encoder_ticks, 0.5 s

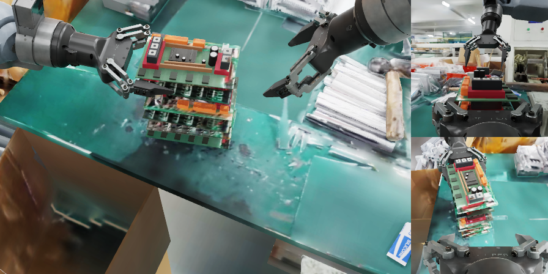R joints 12 58 -31 53 13 -16 -83, 629 -123 170, 1 58 -81, 100 -1 0, 103. L joints 24 -62 2 -61 -35 -4 65, 593 22 142, 23 -97 -9, -97 -23 1, 89. Camera 165 -216 710, 49 22 -84, 41 -91 0
2189,2708,1692,2654,2195,1869,1107,103,2326,1347,2074,1354,1653,2004,2792,89

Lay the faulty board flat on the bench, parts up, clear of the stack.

2205,2712,1662,2642,2216,1875,1113,103,2323,1345,2075,1352,1645,1998,2793,66
